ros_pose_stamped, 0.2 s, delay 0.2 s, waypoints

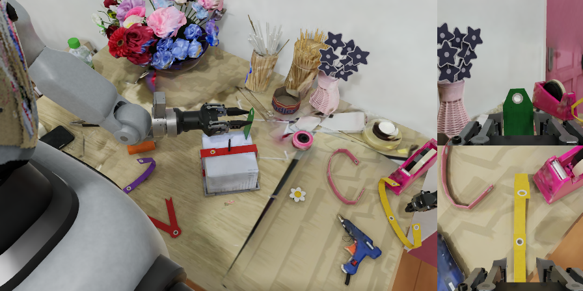R 529 -438 114, 18 15 -97, 64 -77 0, 31. L 521 16 178, 64 -76 -8, -77 -64 0, 34. Camera -14 -225 848, 50 31 -81, 52 -85 0
right_pose: {position: {x: 0.5287, y: -0.4382, z: 0.1139}, orientation: {x: -0.934, y: -0.337, z: -0.112, w: 0.042}}
right_gripper: {position: 0.0314}
left_pose: {position: {x: 0.5211, y: 0.0157, z: 0.1784}, orientation: {x: 0.666, y: -0.312, z: 0.614, w: 0.286}}
left_gripper: {position: 0.0337}

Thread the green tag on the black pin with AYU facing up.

right_pose: {position: {x: 0.5280, y: -0.4385, z: 0.1137}, orientation: {x: -0.934, y: -0.337, z: -0.112, w: 0.042}}
right_gripper: {position: 0.0325}
left_pose: {position: {x: 0.5134, y: 0.0208, z: 0.1750}, orientation: {x: 0.667, y: -0.313, z: 0.612, w: 0.288}}
left_gripper: {position: 0.0308}
